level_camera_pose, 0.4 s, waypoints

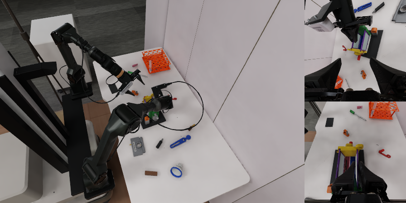R 16 852 675, -23 77 60, 92 -2 38, 13. L -81 772 713, 63 77 -5, -68 52 -51, 79. Camera 959, 0 78 63, 100 0 0
R504713419477577560592498538013 L480693428563577495432552449079

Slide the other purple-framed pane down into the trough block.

R506704412477577559592499538012 L480693428563577495432552449080
